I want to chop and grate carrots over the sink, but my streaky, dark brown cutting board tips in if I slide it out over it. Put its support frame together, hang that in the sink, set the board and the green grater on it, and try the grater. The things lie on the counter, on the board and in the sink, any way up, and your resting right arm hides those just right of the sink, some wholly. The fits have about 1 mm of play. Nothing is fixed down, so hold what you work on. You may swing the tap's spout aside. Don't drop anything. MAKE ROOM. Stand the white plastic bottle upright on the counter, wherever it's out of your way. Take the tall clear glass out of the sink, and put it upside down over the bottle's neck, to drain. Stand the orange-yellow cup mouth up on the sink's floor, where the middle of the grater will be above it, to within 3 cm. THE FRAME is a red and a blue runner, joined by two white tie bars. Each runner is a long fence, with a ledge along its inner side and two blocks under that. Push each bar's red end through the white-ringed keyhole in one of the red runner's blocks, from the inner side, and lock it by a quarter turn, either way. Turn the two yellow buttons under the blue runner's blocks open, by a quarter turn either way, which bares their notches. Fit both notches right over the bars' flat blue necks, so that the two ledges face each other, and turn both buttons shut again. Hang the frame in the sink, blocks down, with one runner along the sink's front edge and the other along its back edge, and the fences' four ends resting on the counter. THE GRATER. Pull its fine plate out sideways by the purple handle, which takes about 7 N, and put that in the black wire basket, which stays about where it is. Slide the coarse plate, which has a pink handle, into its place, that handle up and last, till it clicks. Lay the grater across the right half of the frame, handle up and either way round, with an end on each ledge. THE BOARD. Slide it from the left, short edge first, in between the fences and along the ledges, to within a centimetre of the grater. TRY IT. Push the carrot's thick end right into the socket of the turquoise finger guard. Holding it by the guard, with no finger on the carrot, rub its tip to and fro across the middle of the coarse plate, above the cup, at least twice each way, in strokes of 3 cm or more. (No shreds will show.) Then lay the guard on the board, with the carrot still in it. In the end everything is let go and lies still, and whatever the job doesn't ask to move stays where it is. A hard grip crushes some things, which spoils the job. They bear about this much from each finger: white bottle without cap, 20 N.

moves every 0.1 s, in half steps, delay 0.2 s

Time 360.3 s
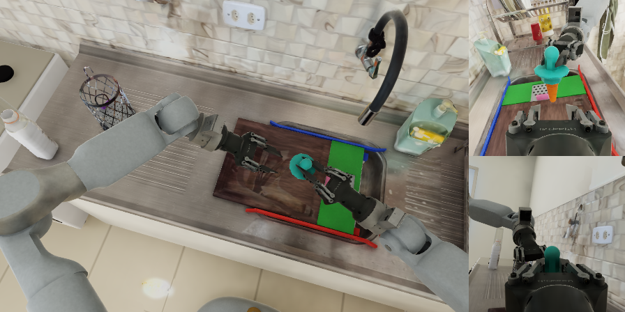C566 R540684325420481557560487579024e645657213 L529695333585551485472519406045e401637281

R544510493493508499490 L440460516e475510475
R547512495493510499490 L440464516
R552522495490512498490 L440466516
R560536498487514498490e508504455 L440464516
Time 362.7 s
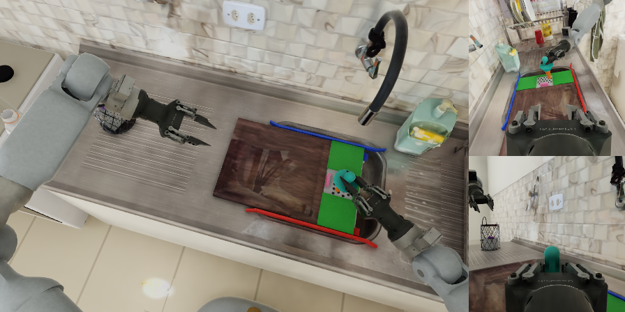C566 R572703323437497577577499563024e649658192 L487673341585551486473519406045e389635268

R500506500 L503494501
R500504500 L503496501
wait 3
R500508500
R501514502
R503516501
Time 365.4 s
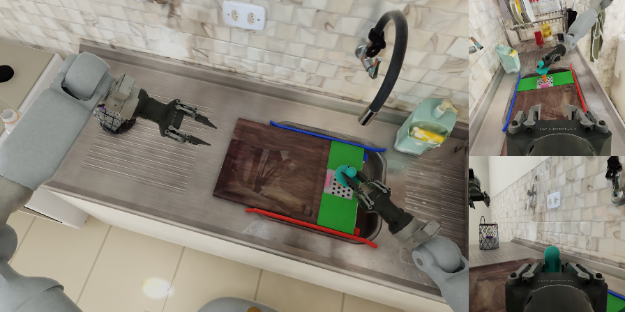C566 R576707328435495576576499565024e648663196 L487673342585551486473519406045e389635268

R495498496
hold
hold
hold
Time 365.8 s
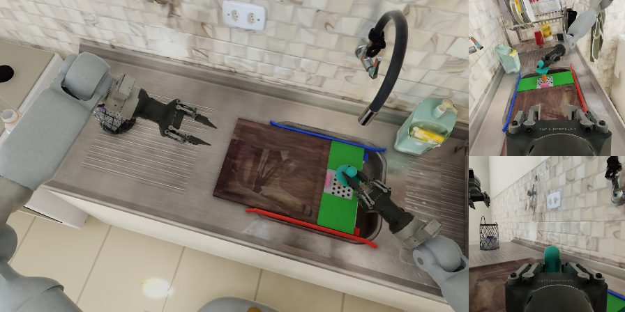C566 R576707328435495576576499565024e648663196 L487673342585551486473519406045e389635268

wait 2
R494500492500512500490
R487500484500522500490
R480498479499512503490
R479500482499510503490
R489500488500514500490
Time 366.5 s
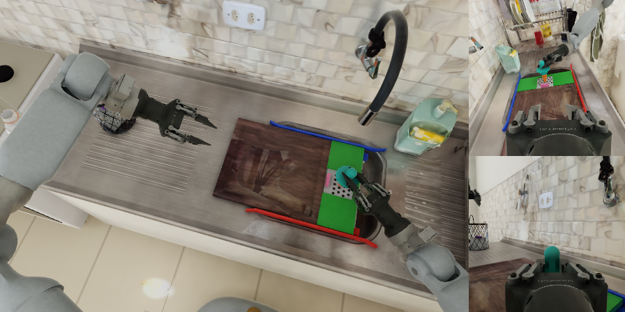C566 R576707328442495581582499558024e648662194 L487673342585551486473519406045e389635268

R484500483500514500490
R489500488500508500490e498512483
R487500489499508503490e496514484
R493500490499514503490
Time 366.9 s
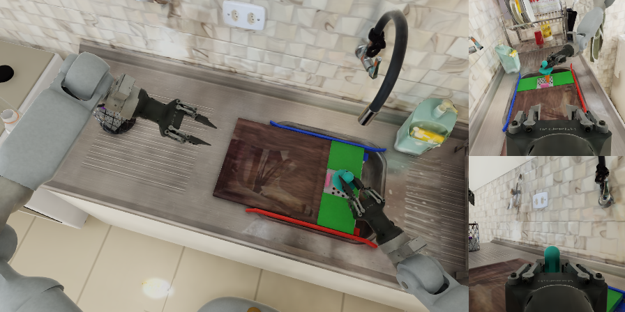C566 R572707325450495587587499550024e648662191 L487673342585551486473519406045e389635268

R486500487500514500490
R487500489500508500490
R492500493
hold
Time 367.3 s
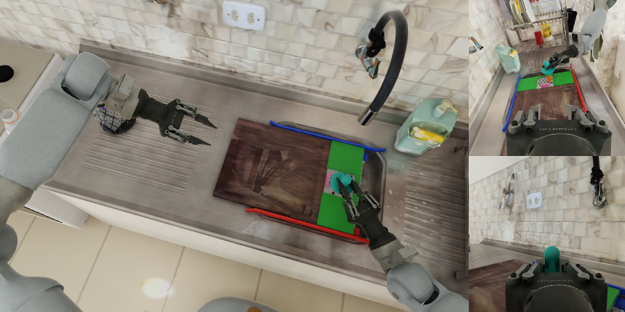C566 R571707323458495591591499542024e648664189 L487673342585551486473519406045e389635268

hold
hold
R522502520
R544502540
R555502548
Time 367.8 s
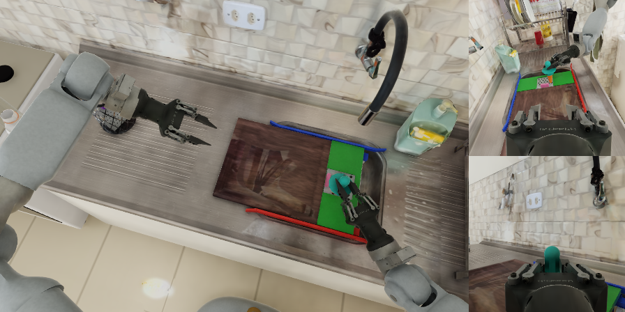C566 R570707323458495591591499542024e648665189 L487673342585551486473519406045e389635268

R557504549
R562504553
R555504544
R533502523e496510502
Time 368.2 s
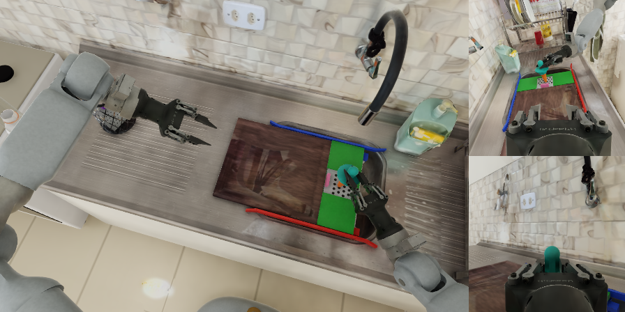C566 R577707329457494590590500543024e647665192 L487673342585551486473519406045e389635268

R513502507e497510495
R483502482
R460504462
R457504462
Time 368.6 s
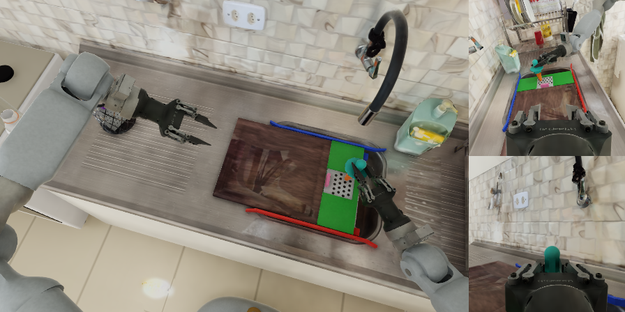C566 R583707334458494591591499542024e647666193 L487673342585551486473519406045e389635268

R453502459
R451504454
R453504459
R475504479
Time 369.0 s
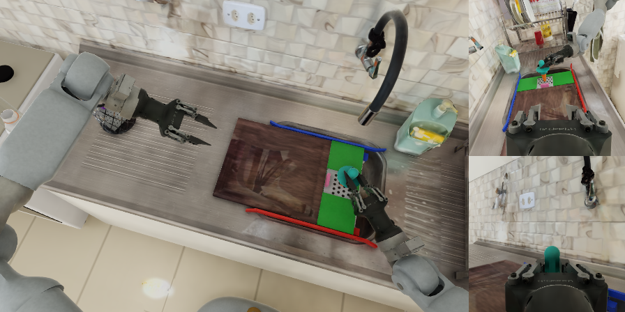C566 R576707327459494591591498541024e647666190 L487673342585551486473519406045e389635268

R494504494
R522504520
R544504540
R548504540e496512505
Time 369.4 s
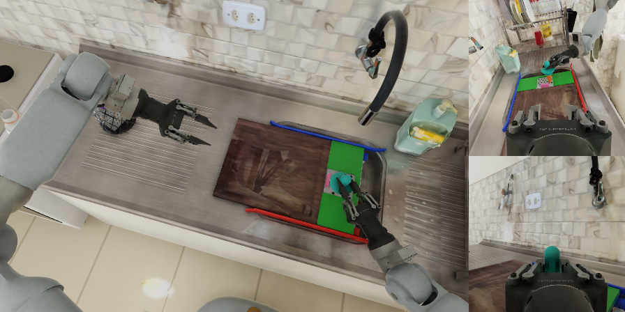C566 R571707323458494591591499542024e647666188 L487673342585551486473519406045e389635268

R552504543e494516506
R557504547
R553504544
R533504523
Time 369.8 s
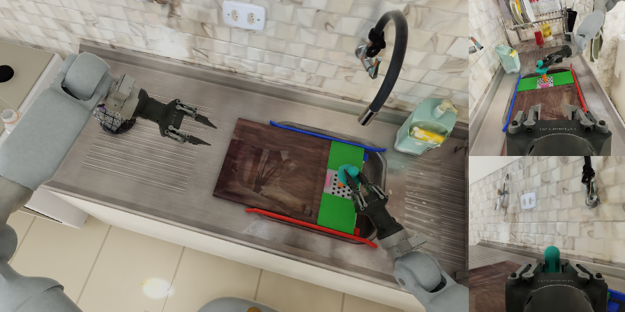C566 R577707329457494590590500543024e647668190 L487673342585551486473519406045e389635268

R514504509
R487504484
R465504464
R457504462
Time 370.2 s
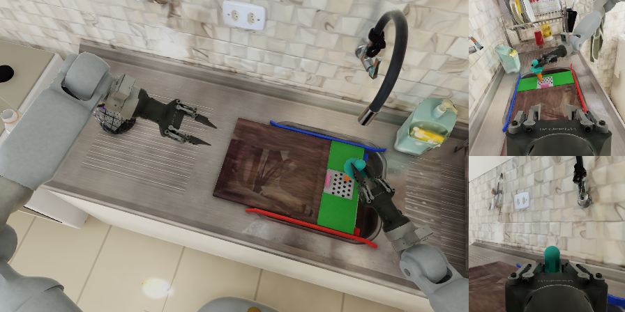C566 R583707334458494591591499542024e646668192 L487673342585551486473519406045e389635268

R452502460
R448504453
R453504459
R475504479
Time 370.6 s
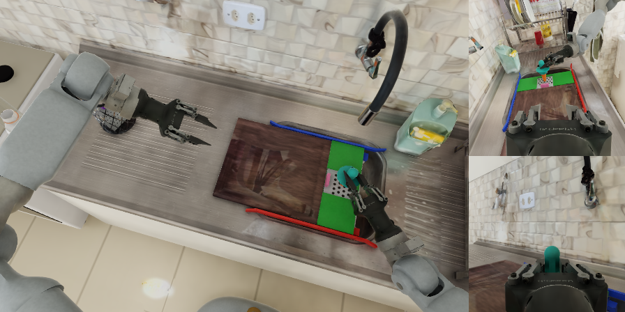C566 R576707327459494591591498541024e647668188 L487673342585551486473519406045e389635268

R494504494e498508492
R521504518e497510499
R544504540
R549504542
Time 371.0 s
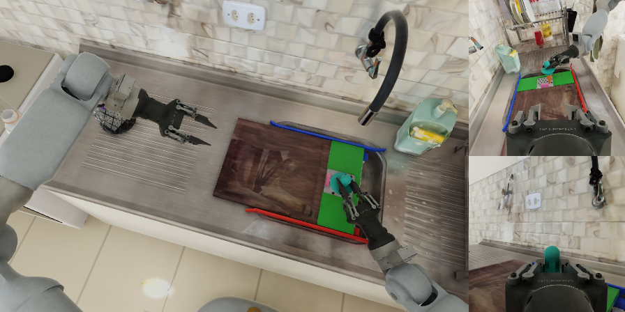C566 R571707323459494591591499541024e646668187 L487673342585551486473519406045e389635268

R553504544
R557504549
R555504544
R533504523
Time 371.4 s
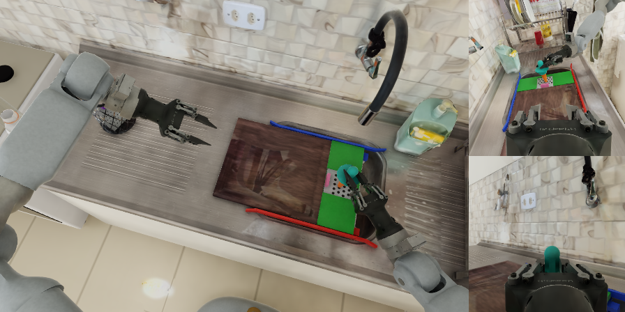C566 R577707329457494590590500543024e646669189 L487673342585551486473519406045e389635268

R514504509
R487504484
R467504468
R460504462
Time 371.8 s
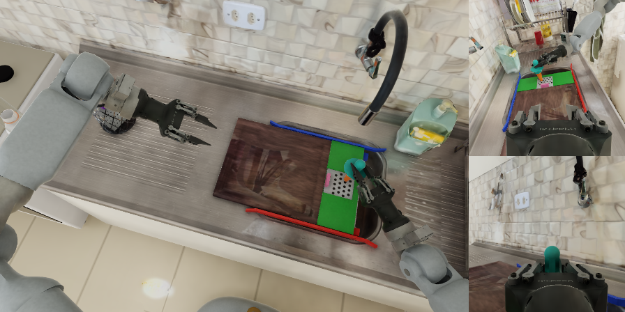C566 R583707334458494591591499542024e646669190 L487673342585551486473519406045e389635268

R462504466
R468504469
R467504472
R474504477e497508486
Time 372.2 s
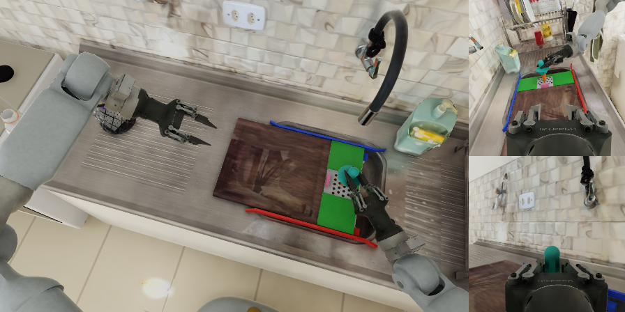C566 R577707328459494591591499541024e646669188 L487673342585551486473519406045e389635268

R480504483e496508488
R486504487
R491504491
R495504496
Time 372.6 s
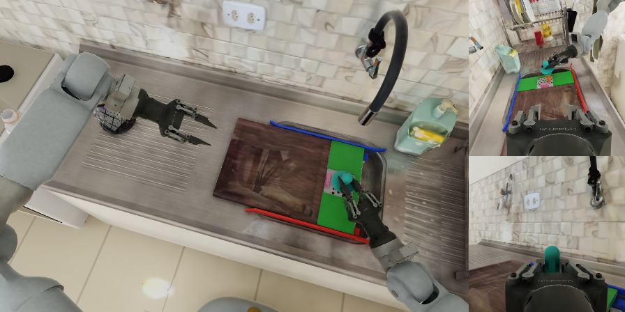C566 R572707324459494591591499541024e646670186 L487673342585551486473519406045e389635268

R499504498
R504504503
R508504507
R512504510
R513506511
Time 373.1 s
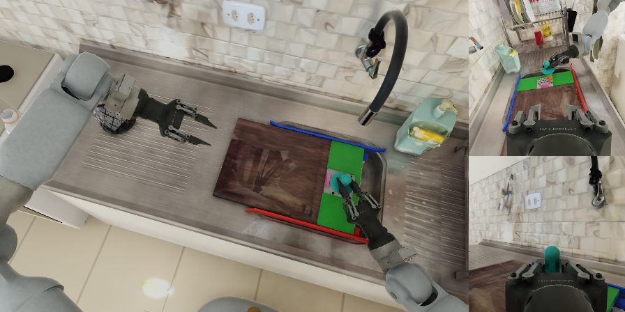C566 R571707323458494591591499542024e646670185 L487673342585551486473519406045e389635268

R509504509
R505504504
R506504503
R506504503
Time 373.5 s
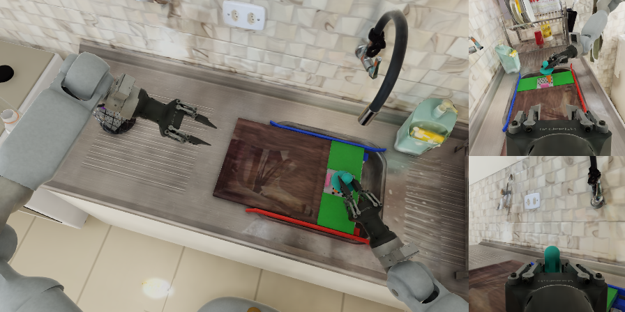C566 R572707324458494591591499542024e646670186 L487673342585551486473519406045e389635268

R505504504
R504504503
R504504503
R505504502
R504482503496502500490
R502460504492502502490
R491458505480506506490
R481460508472508508490
R469472505469508510490
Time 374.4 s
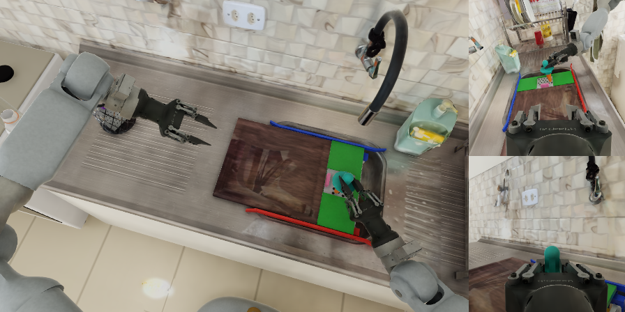C566 R573706324459499591591502541024e647668185 L487673342585551486473519406045e389635268

R470480507469510510490
R465488507470510511490
R463486511472510510490
R462492513469510510490
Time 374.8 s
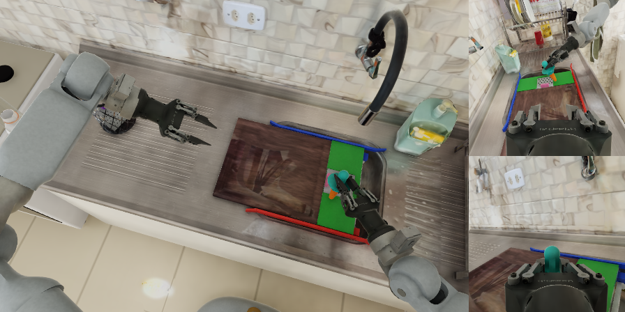C566 R568706324467524591594519529024e647665188 L487673342585551486473519406045e389635268

R462490513470510511490
R461490516472510510490
R463496515472512510490e474534570
R462496518470512511490e468534576
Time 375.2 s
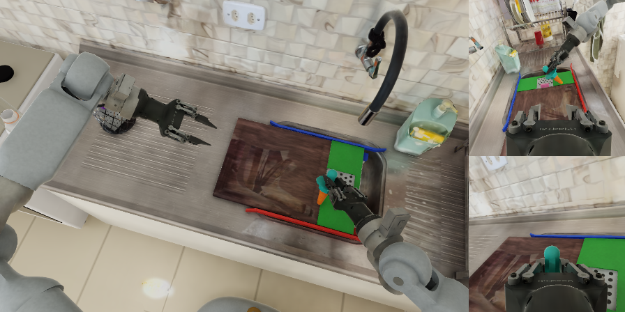C566 R561708324472545585594532514024e645669198 L487672342585551486473519406045e389635268

R462502518468514512490
R461500521471514513490
R458502520471512513490
R461506521472512510490
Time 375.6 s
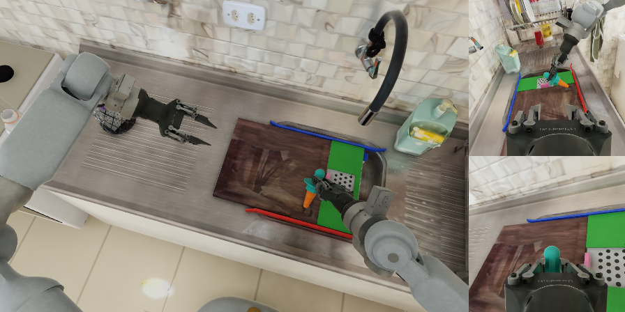C566 R554710325475561575592540499024e640675210 L487672342585551486473519406045e389635268

R466504522476512510490
R474502518482510509490
R484504517488508507490
R490506515493506504490
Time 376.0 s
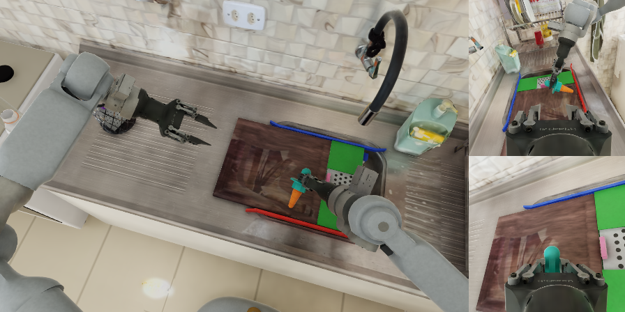C566 R545713326474574562588545482024e632677225 L487672342585551486473519406045e389635268

R493506513495504503490
R493506508495502503490
R494504510496504502490e499486514
R494504510496504502490e499484514
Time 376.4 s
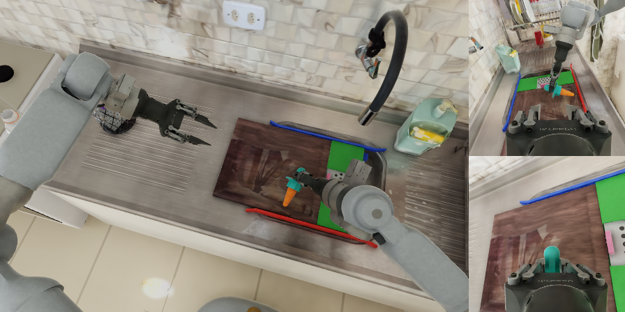C566 R542716328474579556585546475024e629678230 L487672342585551486473519406045e389635268

R493502508496502502490
R496500509
R497496508
R499494507
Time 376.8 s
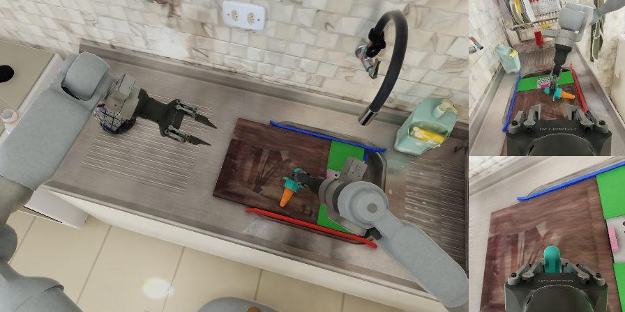C566 R540719328474580554585546473024e628677232 L487672342585551486473519406045e389635268

R501492506
R501492506
R501492506
R501492506
R500494504
R499496503
hold
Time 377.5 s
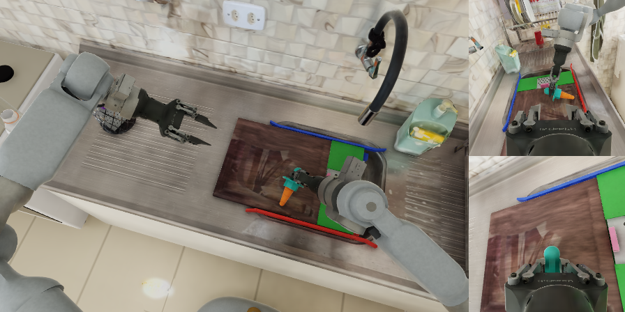C566 R540718329474580554584546472024e628677233 L487672342585551486473519406045e389635268

hold
R501504502
R500512500500502500490
R499516498
R497520495500502500490
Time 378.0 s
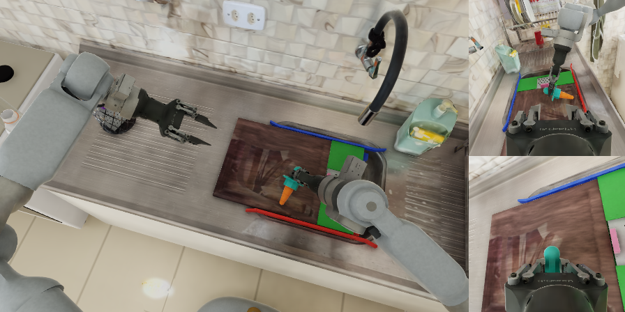C566 R540718329474580555584546472024e628677233 L487672342585551486473519406045e389635268

R498520496
R496520493
R497514495
R498508496
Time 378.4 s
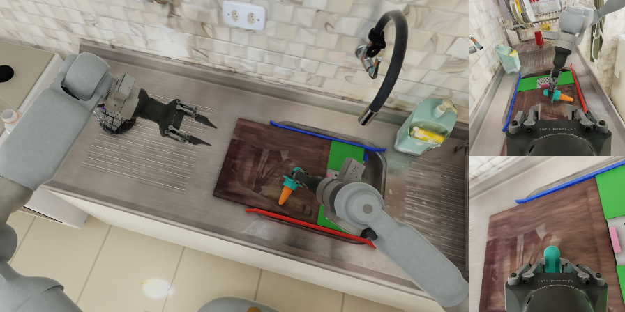C566 R540720330475579556584547471024e627678232 L487672342585551486473519406045e389635268

R500508496
R500508496
R500508496
R500508496
R500508496
R500500500
hold
R500498500
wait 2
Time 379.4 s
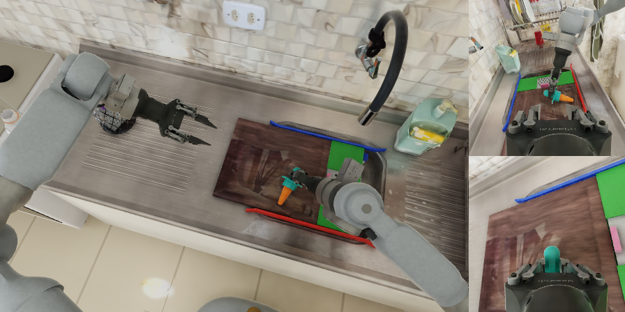C566 R540721330475579555584547471024e627678232 L487672342585551486473519406045e389635268

R502498499502500499519
R502498499502500499519
R500500500500500500517
R500500500500500500505
hold
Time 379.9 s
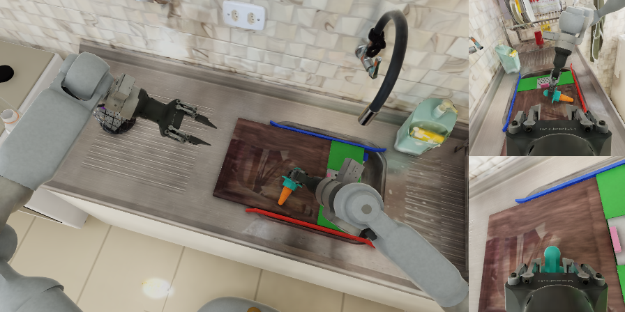C566 R540721330475579556584547471039e627678232 L487672342585551486473519406045e389635268

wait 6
R505460488
R510420477
R511388487
R507386492
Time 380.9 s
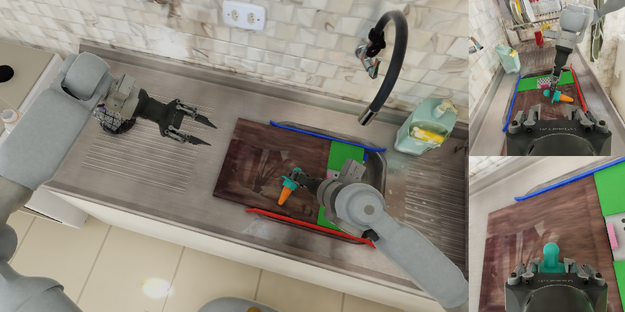C566 R540720328475580554584546471041e628677232 L487672342585551486473519406045e389635268

R503430501e511458512
R500470504e509476504
hold
hold
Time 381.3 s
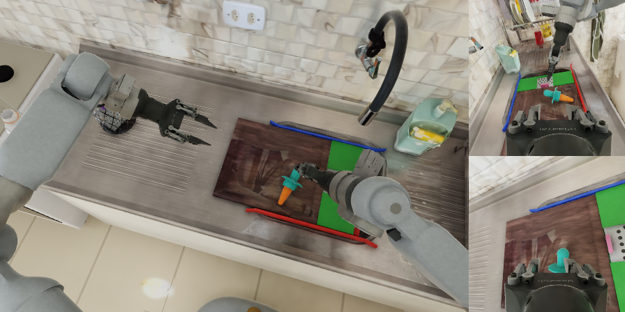C566 R542700326475579556584547472041e630669234 L487672342585551486473519406045e389635268

hold
hold
hold
hold
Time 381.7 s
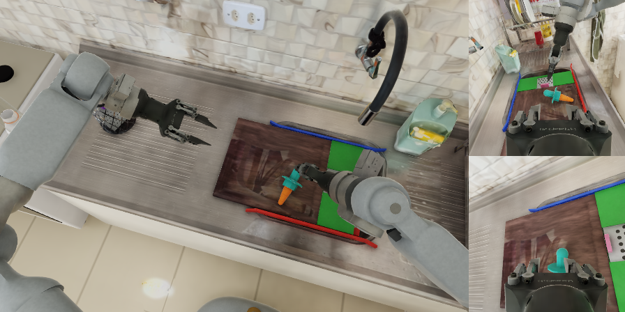C566 R542700326475579556584546471041e631669234 L487672342585551486473519406045e389635268

hold
hold
hold
hold
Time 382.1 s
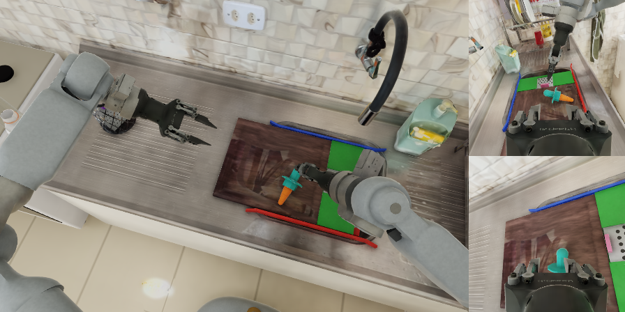C566 R542700326475579556584546471041e631668234 L487672342585551486473519406045e389635268

hold
hold
hold
hold
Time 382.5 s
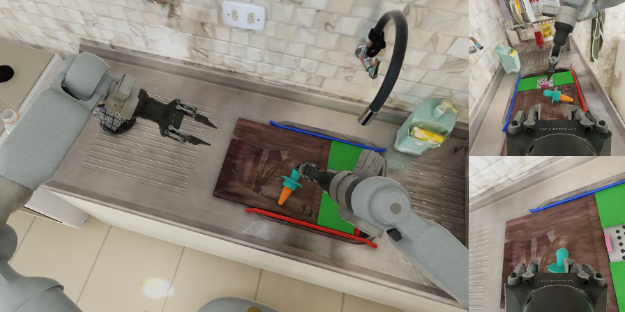C566 R542700326475579556584546471041e631668234 L487672342585551486473519406045e389635268

done
